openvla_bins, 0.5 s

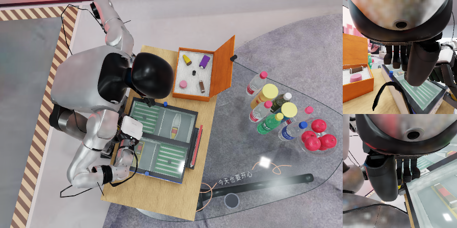R -231 56 1241, -62 6 78, 30 -90 31, 18, tips 6 99 210, -9 161 199, -14 78 131, -32 79 122, -52 87 115. L -91 -44 1227, -20 77 60, -58 -59 56, 2, tips -59 -115 197, -68 -152 184, -50 -79 119, -66 -79 108, -83 -83 96. Camera 1457, 0 -27 -96

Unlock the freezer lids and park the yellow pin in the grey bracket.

130 128 128 128 129 128 42 128 128 128 128 129 128 128 128 128 128 128 128 128 128 128 128 128 128 128 128 128 0 128 128 128 128 128 128 128 128 128 128 128 128 128 128 128
